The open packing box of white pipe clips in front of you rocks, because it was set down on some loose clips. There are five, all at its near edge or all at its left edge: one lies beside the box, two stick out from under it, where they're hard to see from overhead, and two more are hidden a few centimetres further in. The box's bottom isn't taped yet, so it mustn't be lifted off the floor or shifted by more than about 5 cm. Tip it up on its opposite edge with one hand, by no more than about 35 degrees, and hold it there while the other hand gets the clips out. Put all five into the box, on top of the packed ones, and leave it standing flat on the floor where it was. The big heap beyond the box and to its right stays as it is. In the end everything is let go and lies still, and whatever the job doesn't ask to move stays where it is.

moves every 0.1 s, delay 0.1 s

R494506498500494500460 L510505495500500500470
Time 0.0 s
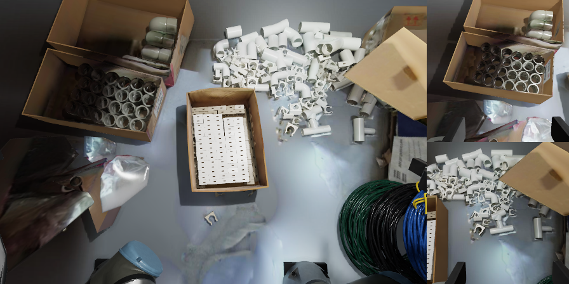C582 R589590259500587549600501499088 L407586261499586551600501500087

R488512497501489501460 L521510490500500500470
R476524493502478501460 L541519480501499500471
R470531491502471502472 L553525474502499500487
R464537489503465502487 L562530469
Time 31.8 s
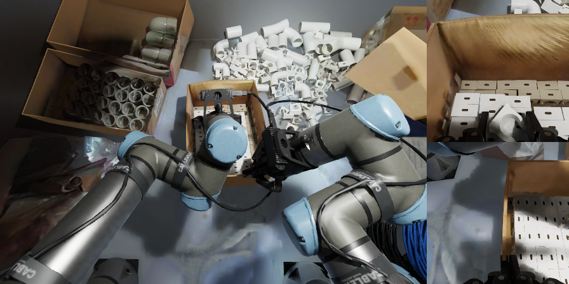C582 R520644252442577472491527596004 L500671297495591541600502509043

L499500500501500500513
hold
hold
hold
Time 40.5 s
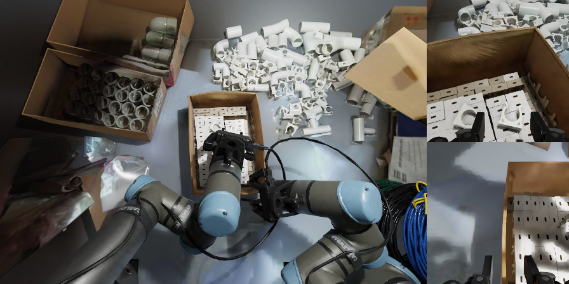C582 R522666239440580499490493599036 L513662283516574566598498478050

R527455501 L479448485
R529445501500500500540 L478453485501500500537
R527446501500500500540 L479458487501500500537
R519457501500500500540 L484470490500500500536
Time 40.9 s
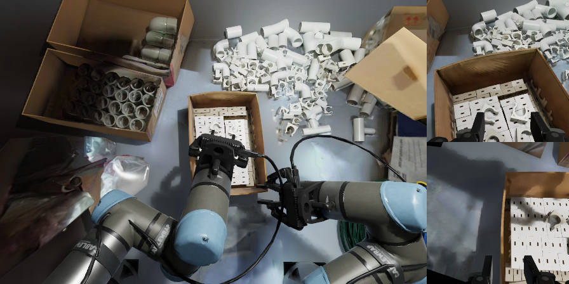C582 R532650239440580499490493599042 L505644277516573566598498478057

R514470501500501500540 L488478493500500500523
R506487500500500500529 L494490497500500500510
R503494501500500501517 L498494499
R500499501500500501505
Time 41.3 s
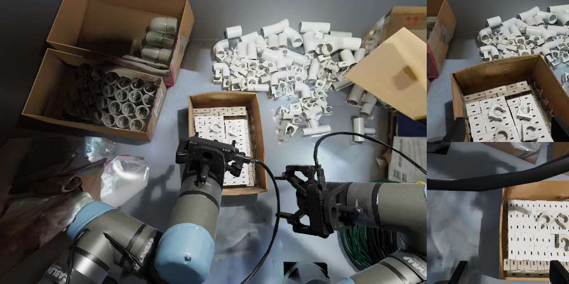C582 R536640239440580499490493599086 L501637275516573566598498478087

R500499501
hold
hold
hold
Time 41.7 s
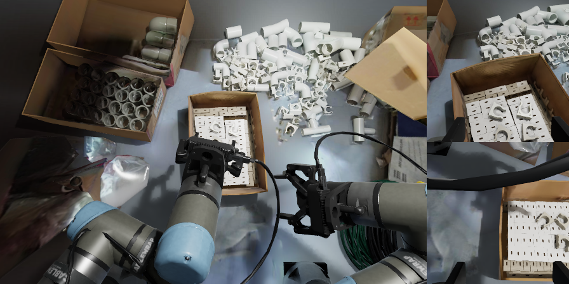C582 R536640240440580500490493599088 L501637275516573566598498478087

hold
hold
hold
hold
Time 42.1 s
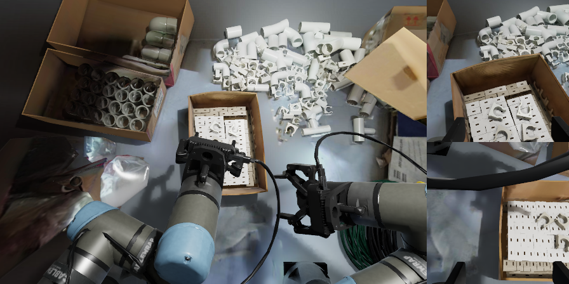C582 R536640240440580500491493599088 L501637275516573566598498478087

hold
hold
hold
hold
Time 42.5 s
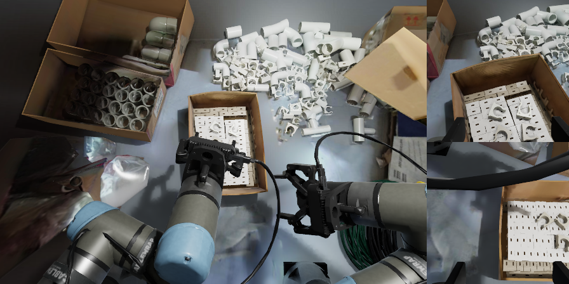C582 R536640240440580500491493599088 L501637275516573566598498478087

hold
hold
hold
hold
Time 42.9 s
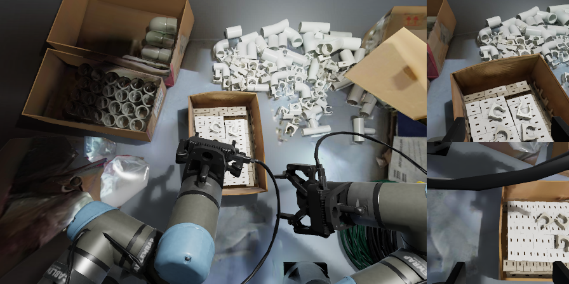C582 R536640240440580500491493599088 L501637275516573566598498478087

done
